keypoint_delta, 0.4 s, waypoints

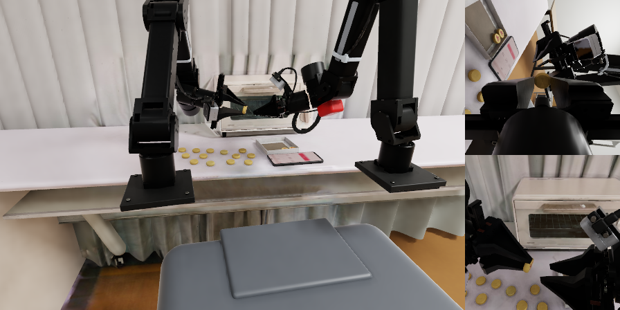R 78 207 785, -94 30 17, -26 -31 -91, 39. L 29 196 794, 96 20 -19, 17 -97 -16, 25. Camera 352, 0 40 92, 100 0 0

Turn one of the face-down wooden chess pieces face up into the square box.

R495506506486452503498484485 L496495500500511514501490500
